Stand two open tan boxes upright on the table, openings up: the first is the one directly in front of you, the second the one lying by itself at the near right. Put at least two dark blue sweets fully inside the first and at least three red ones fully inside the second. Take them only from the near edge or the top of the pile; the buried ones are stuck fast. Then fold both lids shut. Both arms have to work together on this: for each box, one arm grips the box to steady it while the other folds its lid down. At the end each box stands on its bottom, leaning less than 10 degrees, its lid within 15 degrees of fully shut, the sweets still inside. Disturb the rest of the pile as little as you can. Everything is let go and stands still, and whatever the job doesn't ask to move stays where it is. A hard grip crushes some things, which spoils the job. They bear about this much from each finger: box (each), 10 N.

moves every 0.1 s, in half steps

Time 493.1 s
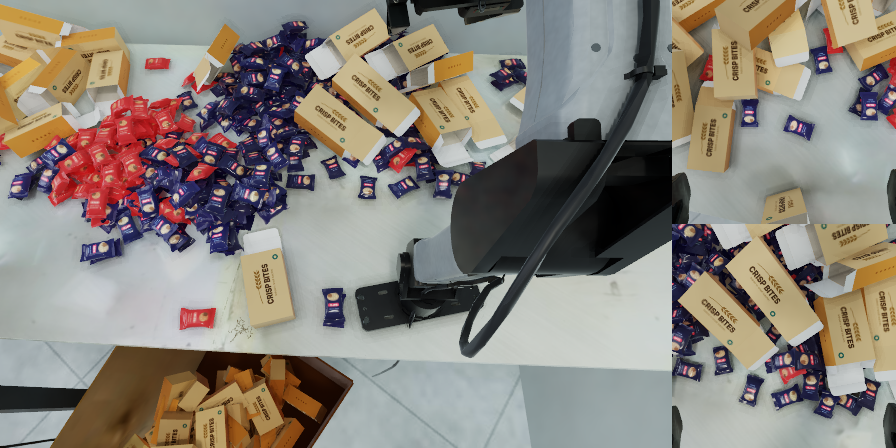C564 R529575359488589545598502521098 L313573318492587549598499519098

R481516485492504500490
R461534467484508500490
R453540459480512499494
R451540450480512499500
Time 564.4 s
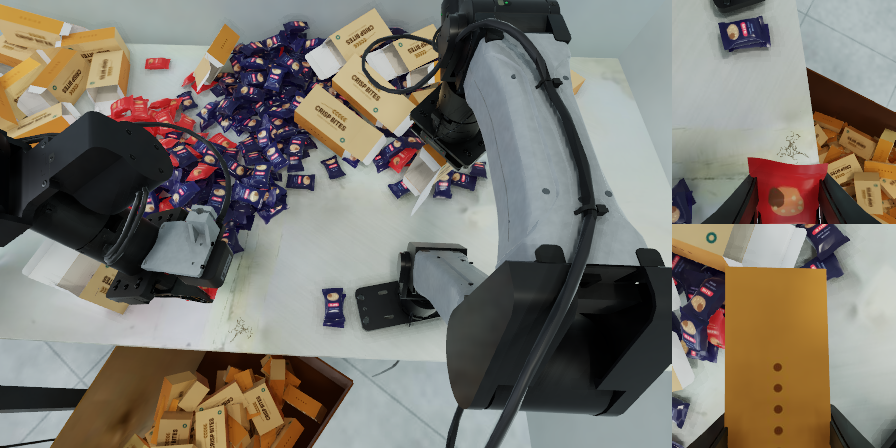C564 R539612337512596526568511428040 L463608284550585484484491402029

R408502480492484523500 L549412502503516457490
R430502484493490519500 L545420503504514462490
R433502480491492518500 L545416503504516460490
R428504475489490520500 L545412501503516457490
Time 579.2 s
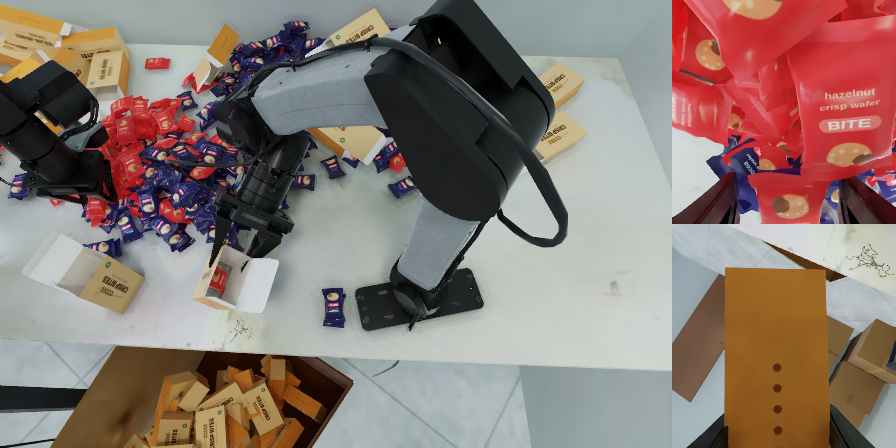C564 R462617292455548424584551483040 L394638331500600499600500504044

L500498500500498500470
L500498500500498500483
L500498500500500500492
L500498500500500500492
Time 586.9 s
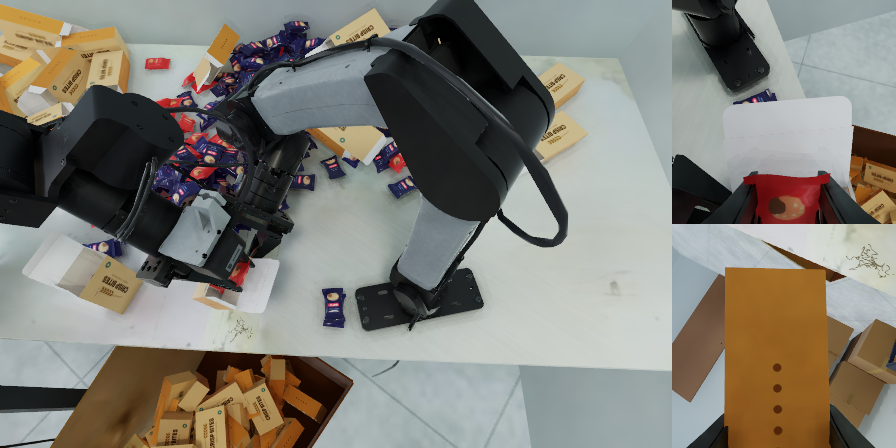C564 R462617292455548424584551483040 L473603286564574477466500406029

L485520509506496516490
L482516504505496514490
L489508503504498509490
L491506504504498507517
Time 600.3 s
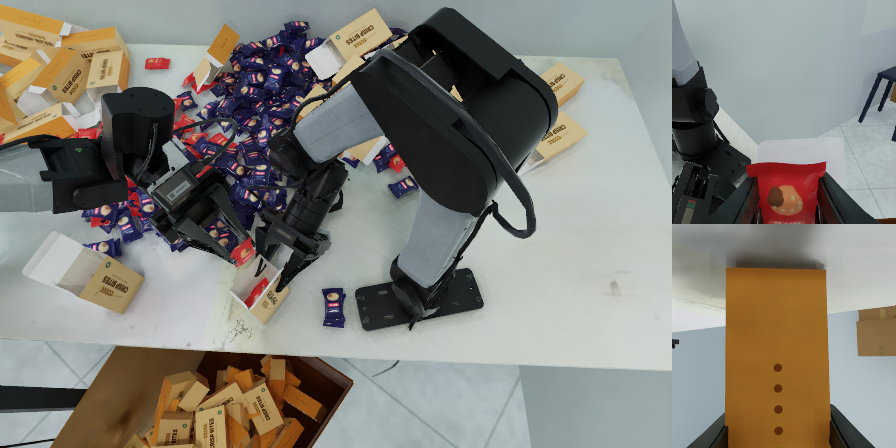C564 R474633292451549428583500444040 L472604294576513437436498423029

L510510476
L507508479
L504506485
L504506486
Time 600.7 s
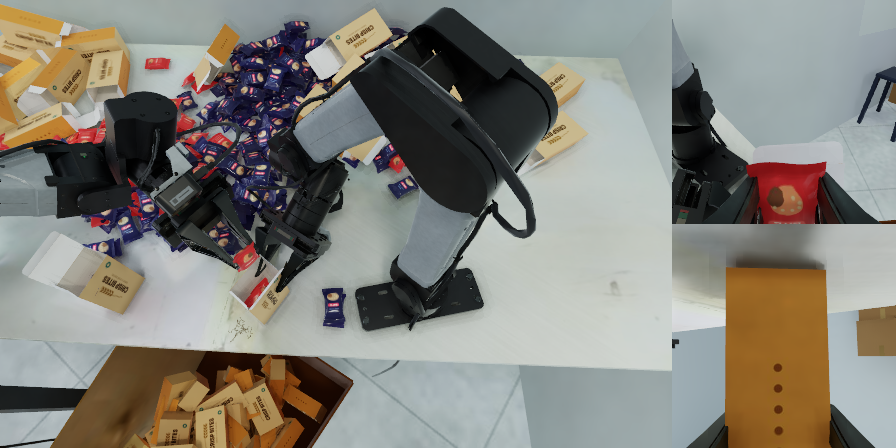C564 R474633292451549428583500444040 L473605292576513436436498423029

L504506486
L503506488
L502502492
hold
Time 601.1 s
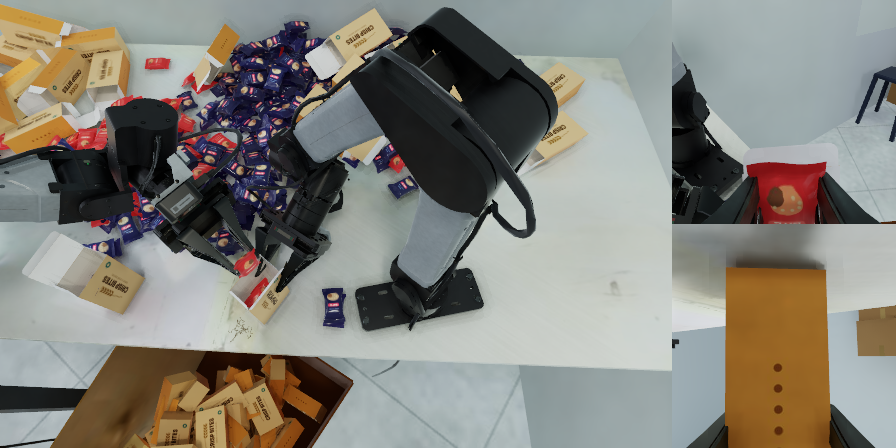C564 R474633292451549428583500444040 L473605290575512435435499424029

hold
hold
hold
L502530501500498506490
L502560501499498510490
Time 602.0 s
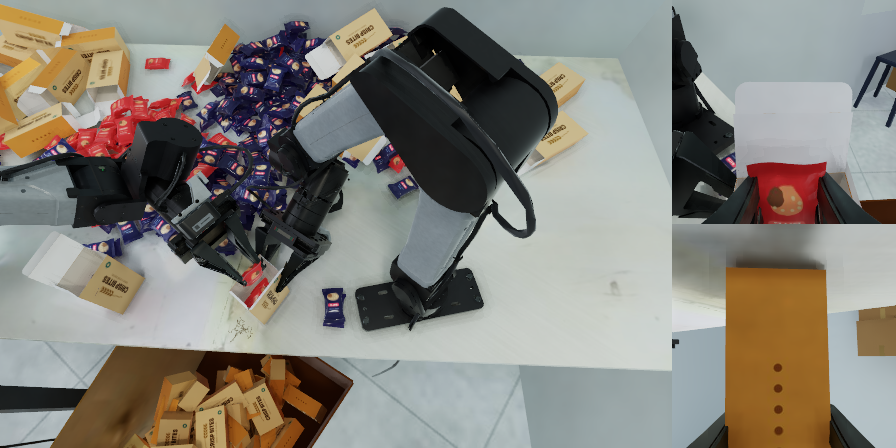C564 R474633292451549428583500444040 L473616291575520437436494423029

L508516500523504516490
L504506499516504510490
L499506498508502508490
L495506497503502505490
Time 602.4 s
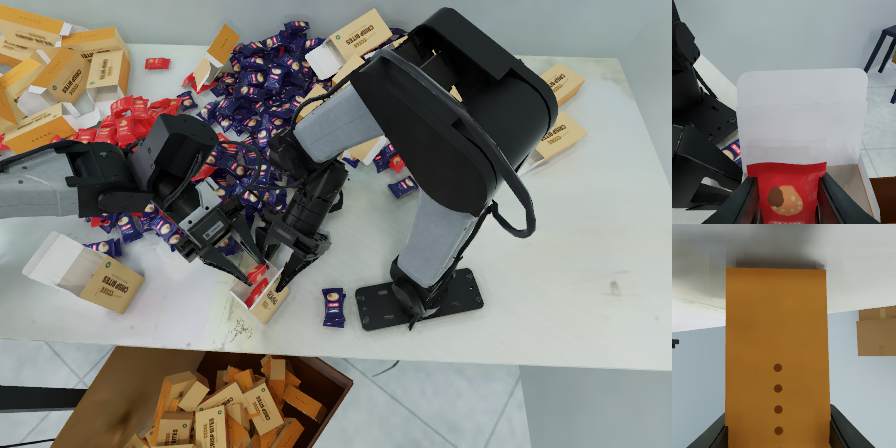C564 R474633292451549428583500444040 L474618291572531438436497423029

L497502497
L499496498502502501517
L499496498502502501517
L501494498500502500513
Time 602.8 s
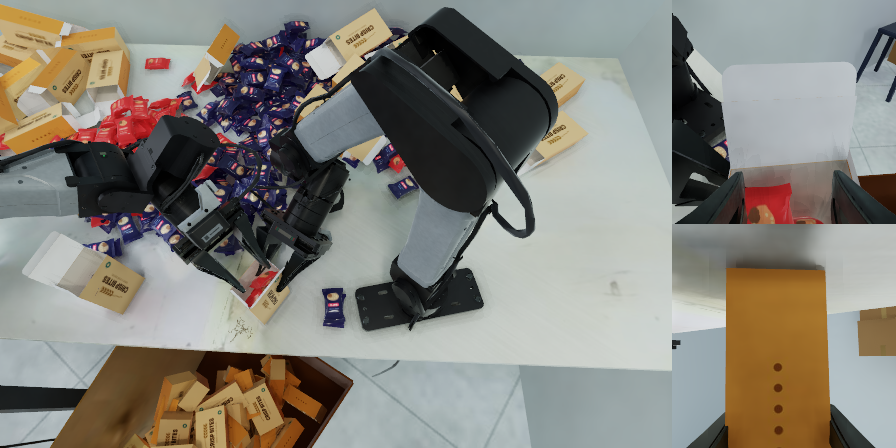C564 R474634292451549428582499443040 L473619290571532437435495424044

L503494503
L503496503
L503498503
hold
hold
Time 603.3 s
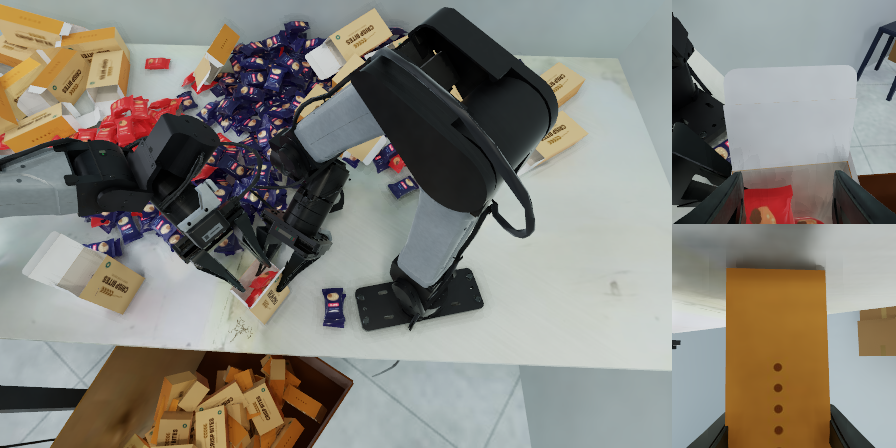C564 R474634292451549428582499443040 L473618290571532437435496424045

L486478513499498502500
L471458523498498506500
L481442526500486515500
L495432526502472523500
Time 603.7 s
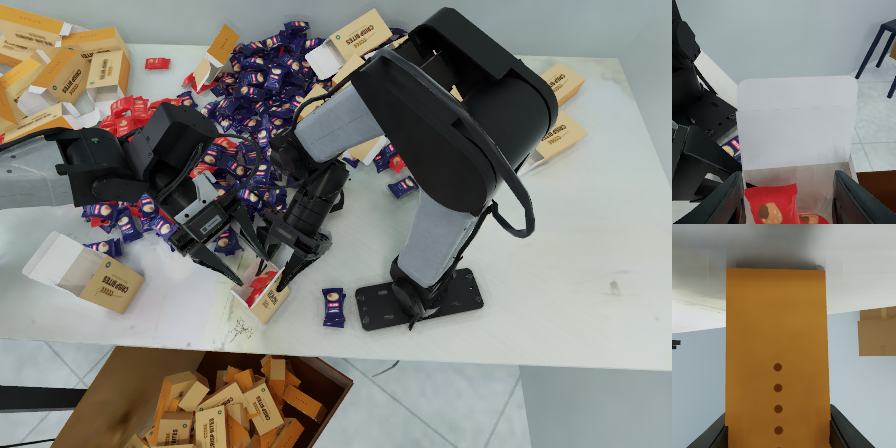C564 R474634292451549428582499443040 L473616292571535440437494422045

L515432512506458526460
L533420500508450525460
L547414485510446517475
L554420477510442511500
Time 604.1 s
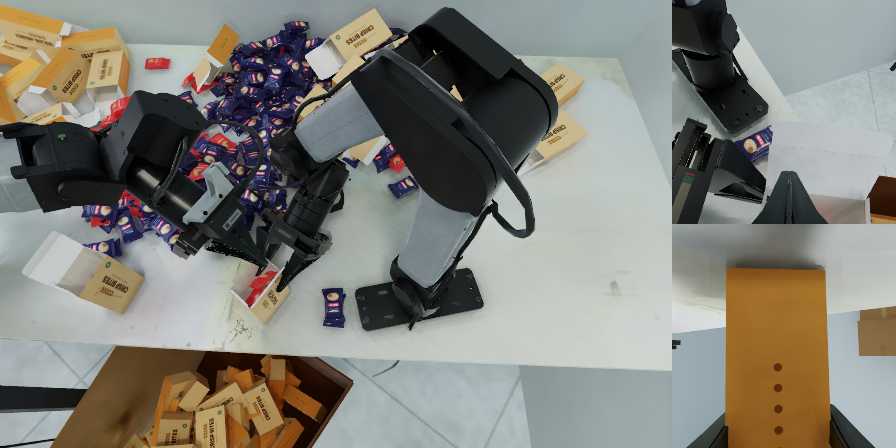C564 R474634292451549428582499443040 L479609292577548457455492411000

L549436478507440506500
L540450480505436505500
L529462483505436505500
L523466481505436505500
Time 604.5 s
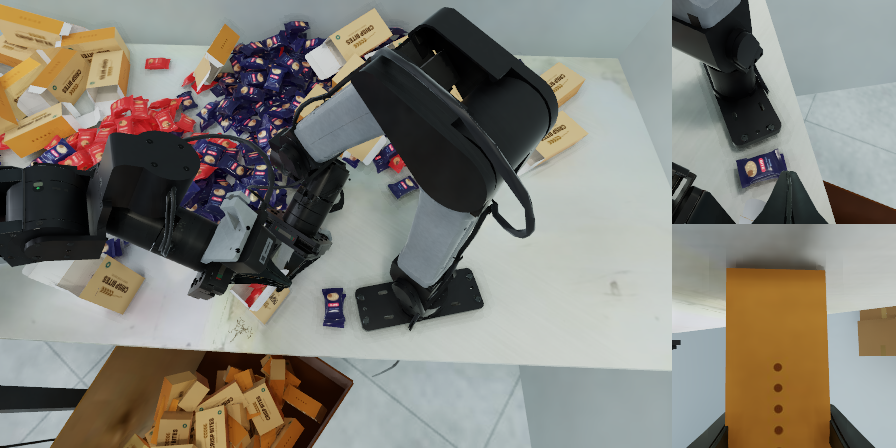C564 R474634292451549428582499443040 L486607284581555480479494402000

L515468483505438503500
L507468487506438502500
L497464503505452497500
L492466506505454495500
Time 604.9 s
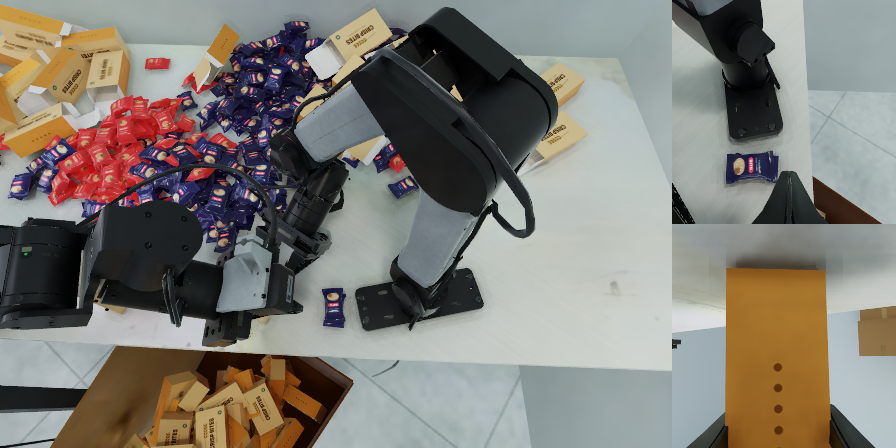C564 R474633292451549428582500443040 L489609277580560499501498400000

L490466508504456493500
L488464507504460493500
L487466501502470492500
L484468498502478494500
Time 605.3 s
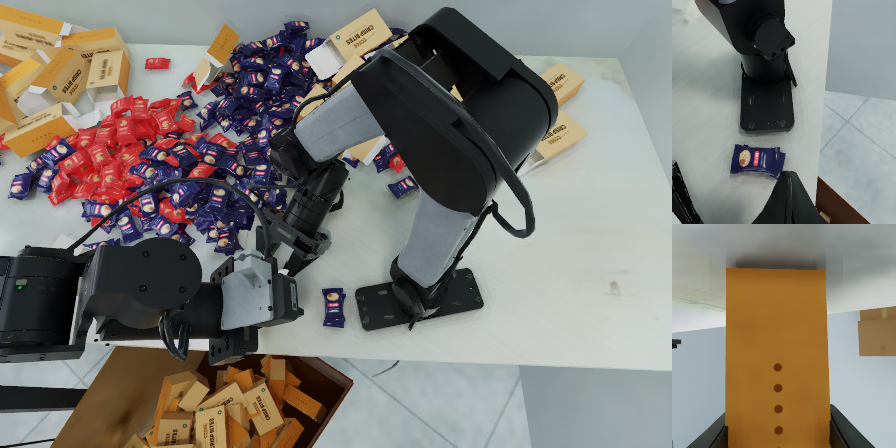C564 R474633293451549428582500443040 L489610277578561513516500401000

L484468500500482494500
L482470497500484494500
L481474493500486494500
L482474491500488494500
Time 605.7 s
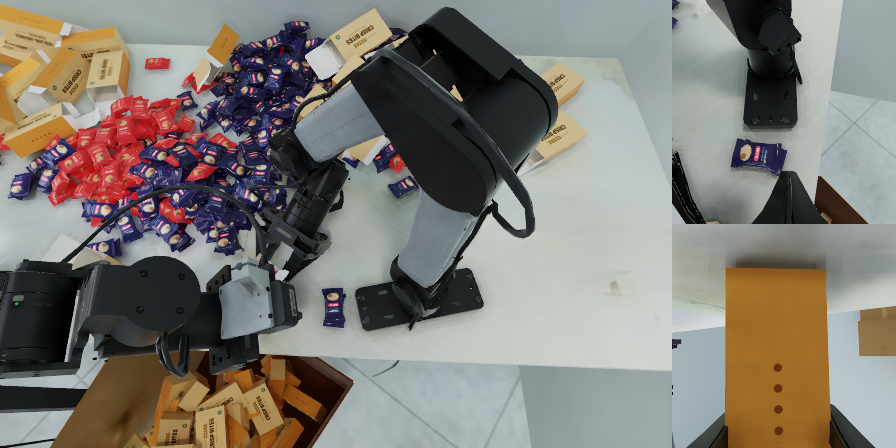C564 R474633293451549428582500443040 L489611275577561517521502402000

L485470496500490494500
L487464503498492491500
L488460507498492491500
L488460505498494491500
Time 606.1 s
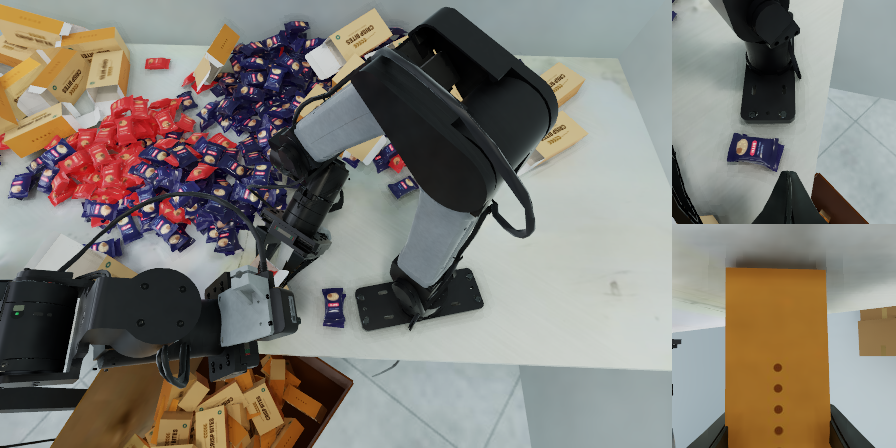C564 R474633293451549428582500443040 L488612275576562518522502403000

L488462505498494491500
L490464506500496492500
L495474505500496494500
L499490504
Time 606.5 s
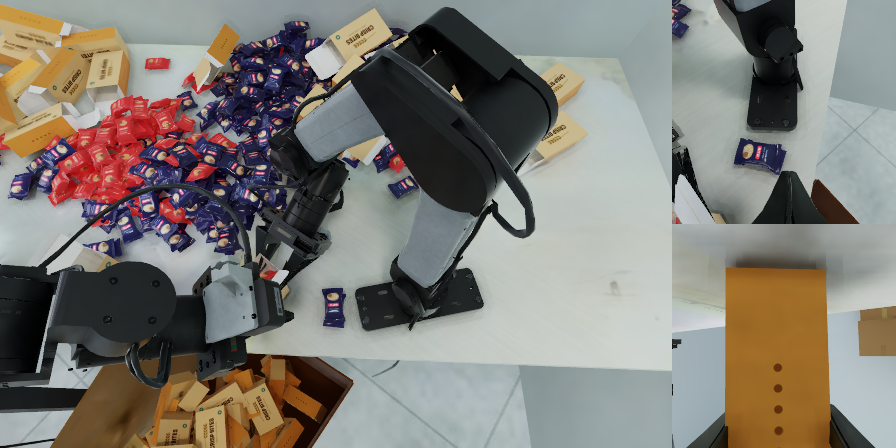C564 R474633293451549428582500443040 L487606275578559520524501403000

L501504502
L500510500
L500508500
L500508500
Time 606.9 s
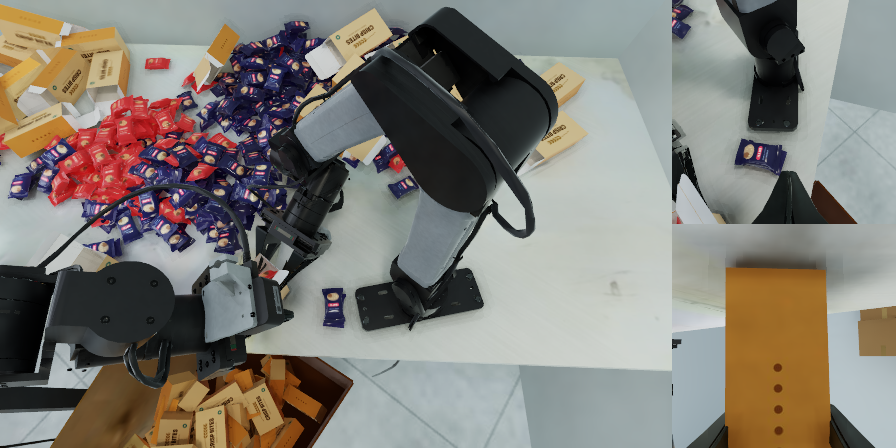C564 R474633293451549428582500443040 L487606275578559520525500403000

L502506501
L502504499
L502504499
L502504501
L502504501
L502504501
L502504499
L502504501
hold
hold
L502504499
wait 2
L504516501501502498500
L508530500502502494500
L497542503501502496500
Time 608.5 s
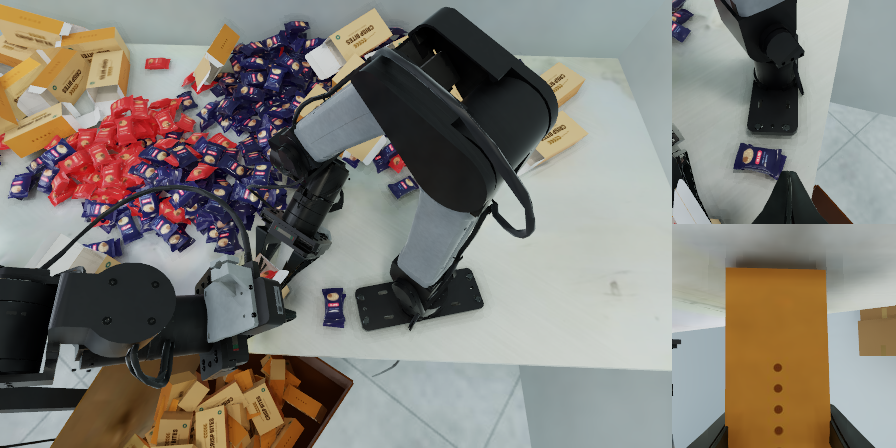C564 R474633293451549428582500443040 L487607275580557520525500403000

L483554508499504502500
L471538517
L464512526499504502500
L457486536
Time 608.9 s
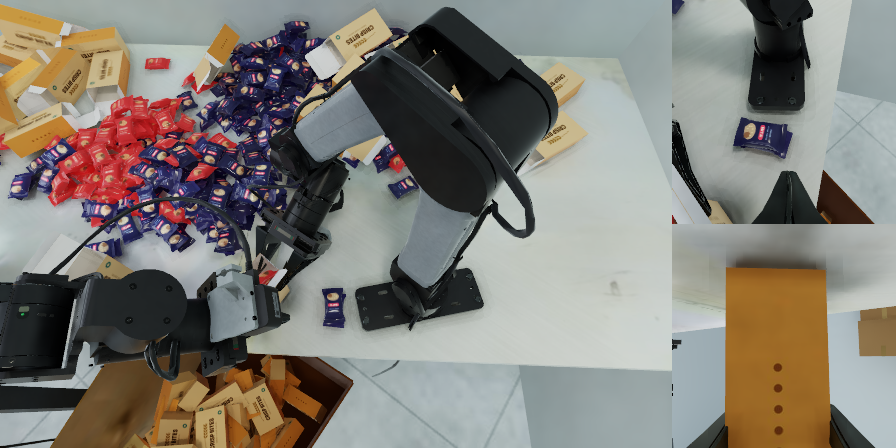C564 R474633293451549428582500443040 L484616276578560519524500403000

L454464540
L449460545
L449462545
L452470543503502495500
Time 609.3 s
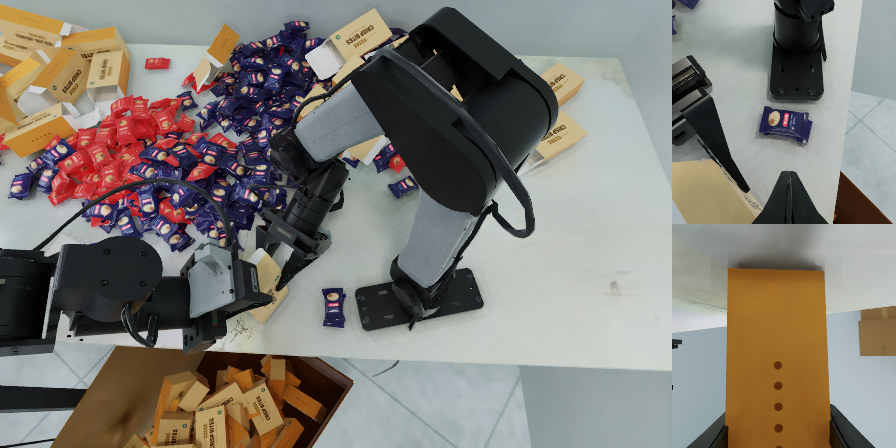C564 R474633293451549428582500443040 L478615283577561519524500403000

L453476539504502493500
L458486533503504490500
L467492522503504490500
L478488513503506490500
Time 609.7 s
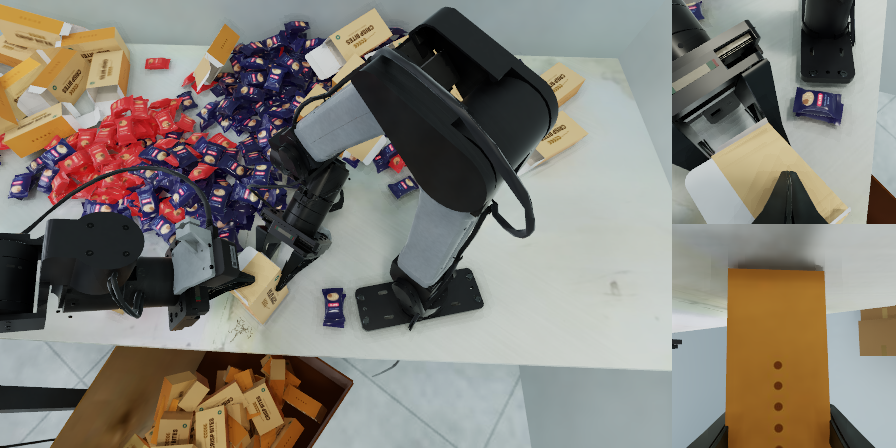C564 R474633293451549428582500443040 L471618289577561522526501404000

L484484504502506492500
L487480501500506492500
L487482501500504492500
L485486500500504494500
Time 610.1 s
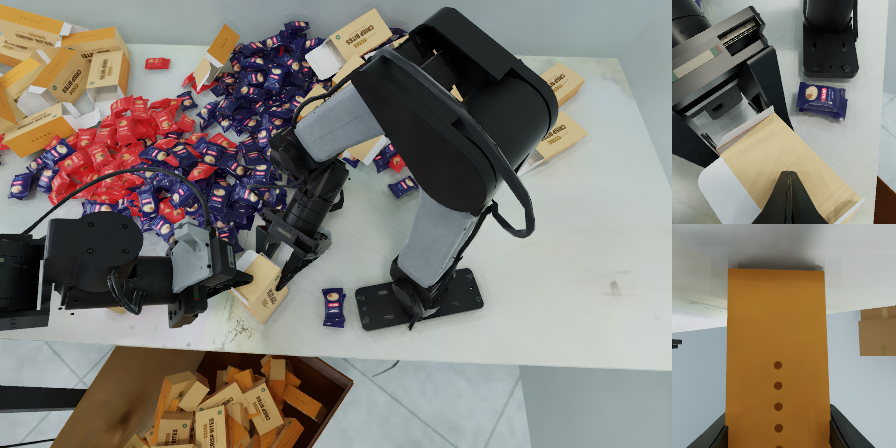C564 R474633293451549428582500443040 L470619290578560521525501403000

L483492502
L482496504
L480502505500502500500
L481502503
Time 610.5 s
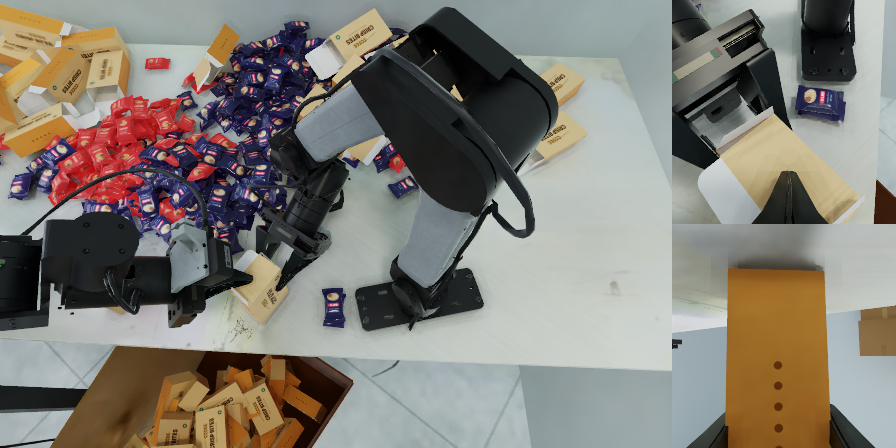C564 R474633293451549428582500443040 L470619290579558520524500403000

L481502503
L480502505
L480500505
L481500503
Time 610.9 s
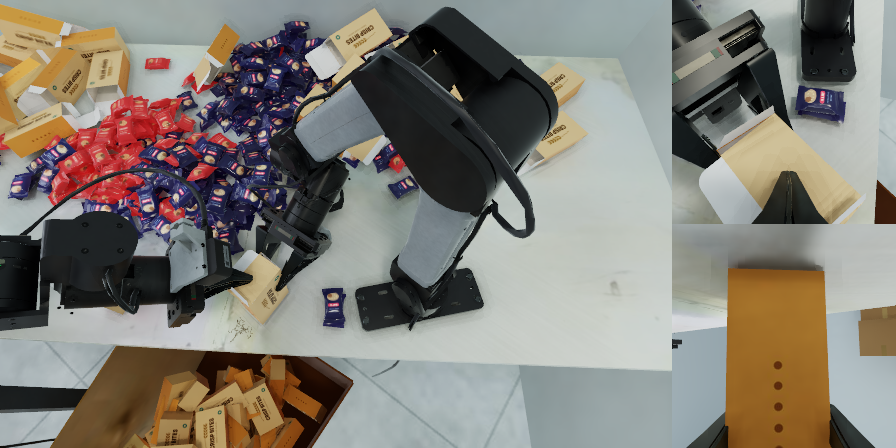C564 R474633293451549428582499443040 L470619290579557520524501403000

L481502503
L487502501
L492500498
L497502497
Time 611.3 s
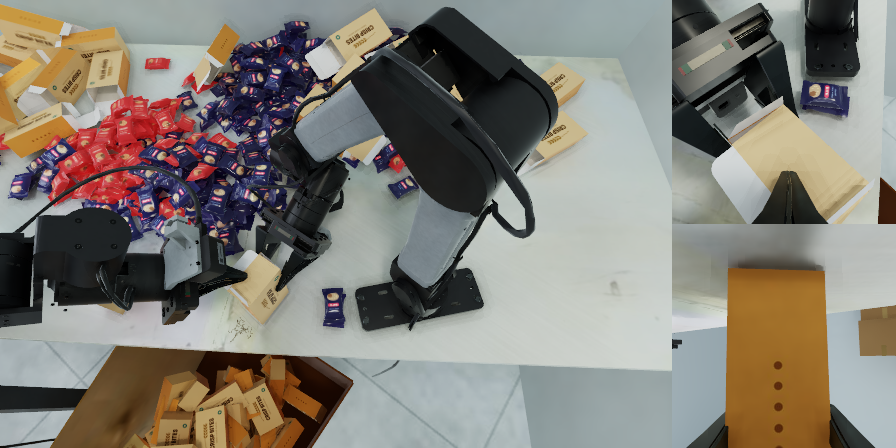C564 R474633293451549428582499443040 L468619291579558520524501403000

L497502497
hold
hold
hold
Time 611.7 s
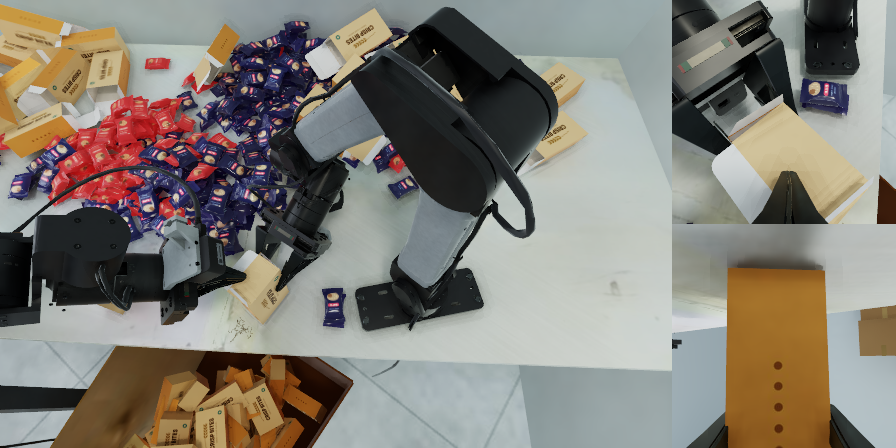C564 R474633293451549428582499443040 L468619291579558520524501403000

hold
L494472500499494502500
L489442503499486504500
R500500500500500500528 L477438492504472501500
R500500500500500500528 L478434482508460494500
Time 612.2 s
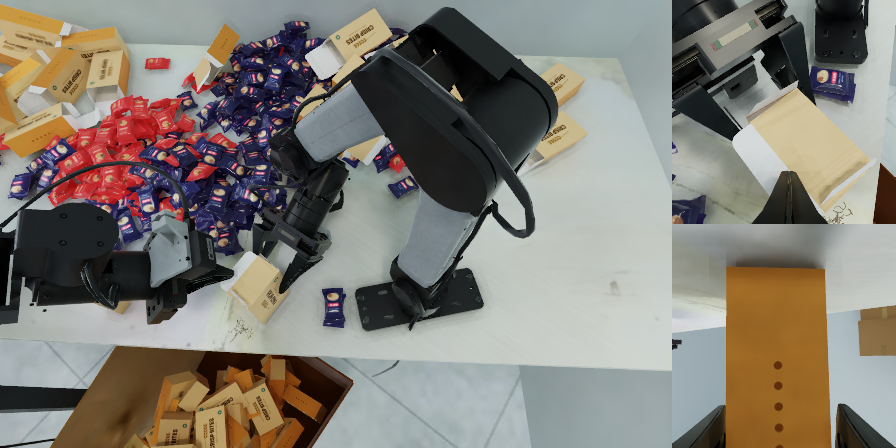C564 R474633293451549428582499443060 L464616291574562525531502405000

R500500500500500500516 L469454467510452492500
L457482460509448496500
R511488505499498498500 L440506468509442498540
R523476508497496497500 L432512474511440499540
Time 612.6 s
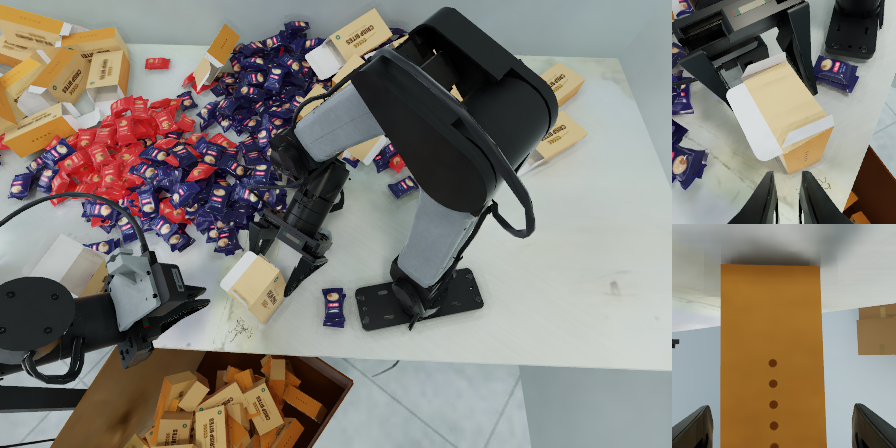C564 R474633292451549427583499444068 L456615281566562542548507413026

R522474510 L447500488510450494540
R521476516 L446492486511454490533
R522478518501496496500 L440492484513454489526
R522482520 L439494482513456489510
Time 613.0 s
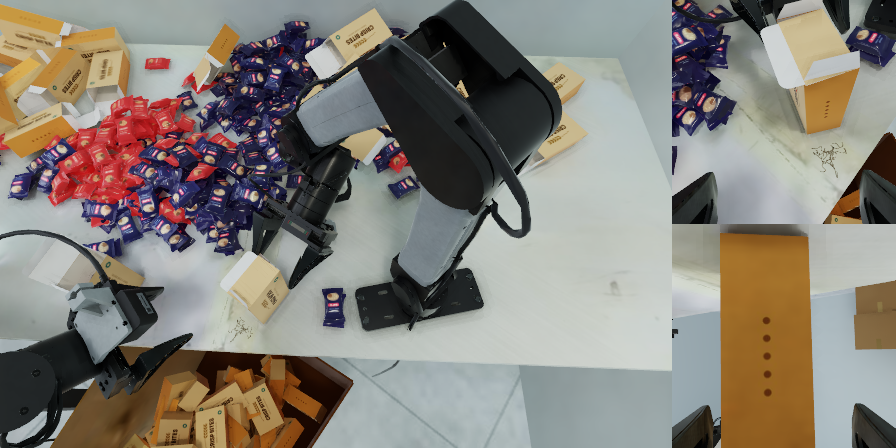C564 R476628295451547427583499444068 L446617277556561556564512424071

R514484533511496499500 L436498475516458488500
R512486540518494501500 L431500478517456484500
R507488543520492501500 L433502480517458484500
R501492546526490505500 L430502484518458478500
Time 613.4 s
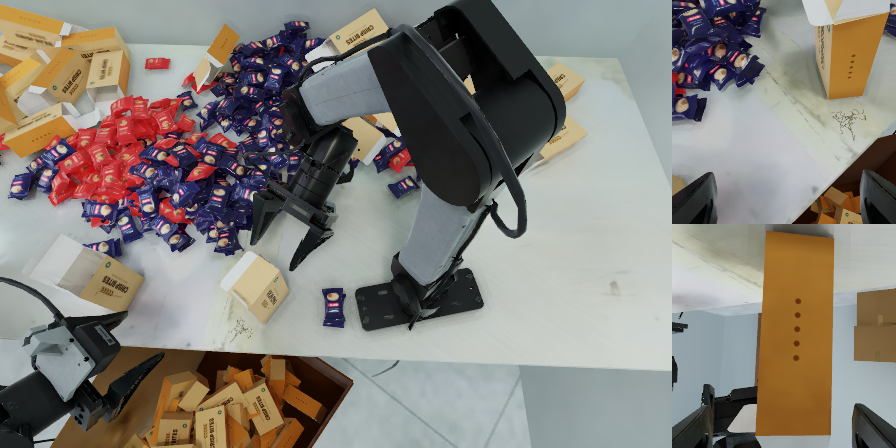C564 R476625300450550429584505445068 L437620271548558566573515434071

R494496546529490508500 L424502489521458474500
R490498545531490508500 L423504492521460474500
R484496545533490509500 L422504496524460471500
R478494546534488511500 L419504500527462468500
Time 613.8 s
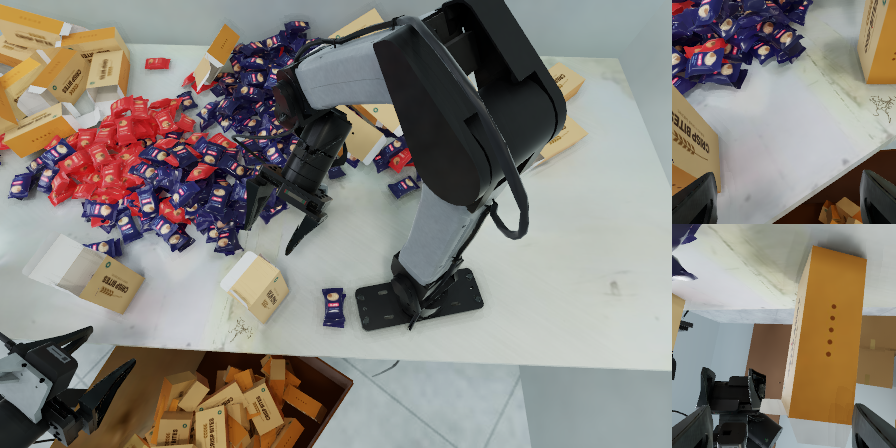C564 R474623306451557434585518451068 L424624268539548578585512449071

R476494543534488511500 L423508501528466470500
R466488545537484516460 L421516500531474475500
R458486543541480519460 L419522502535480478500
R464490536533484515460 L439512503529486483500
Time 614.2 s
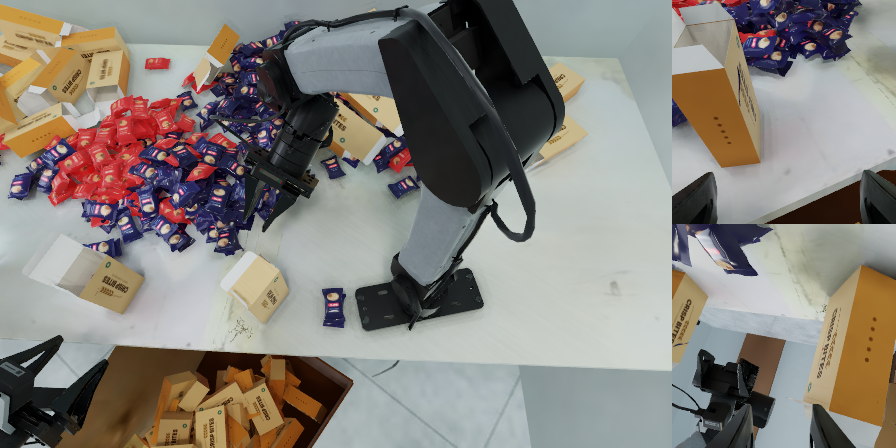C564 R469619311450562440586532461024 L412629267533537587592509462071

R458490533533482517471 L447512505529490483500
R451488531534478519481 L453512506528494480500
R433480528537472526500 L463518513523496477500
R423478525538470529500 L478518519515496475500
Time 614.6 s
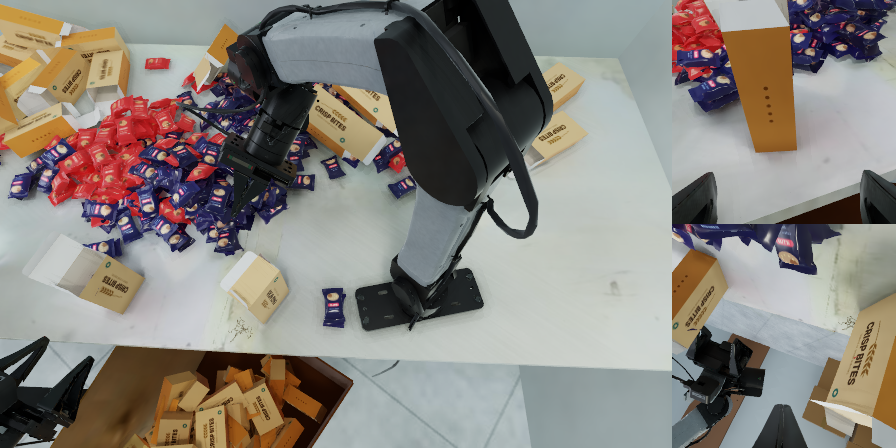C564 R461615313450565442586545477000 L404633268530528591594506467071

R418482520538470530500 L501504521510498478500
R415484517535470532500 L517500521510502486500
R407486517537470534500 L520496520510504492500
R402488518536472536500 L518490517509504496500
